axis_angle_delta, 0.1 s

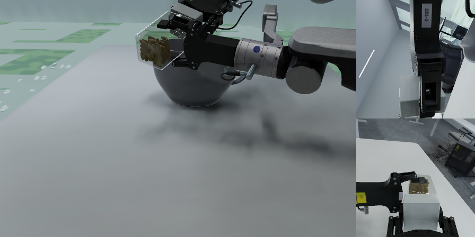R 494 37 202, 53 77 -36, 84 -44 31, 57. L 528 94 177, 95 -29 12, -1 -42 -91, 57. Camera 439 1024 313, 7 -95 -29, -100 -7 0

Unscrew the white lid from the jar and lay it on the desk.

right position: -0.4 -0.3 0.2; rotation: 0.34 0.28 0.90 0.3; gripper: 1.6
left position: 0.0 0.0 0.0; gripper: 1.6
